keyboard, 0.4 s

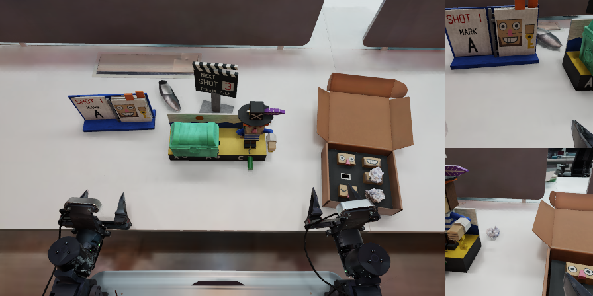R 276 706 247, -12 5 99, 99 2 12, 88. L -293 753 247, 7 21 98, 100 -2 -6, 88. Camera 876, 1 89 46, 100 -1 0

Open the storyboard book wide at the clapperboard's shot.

L> d3 r8 w23 k3 q1 x55
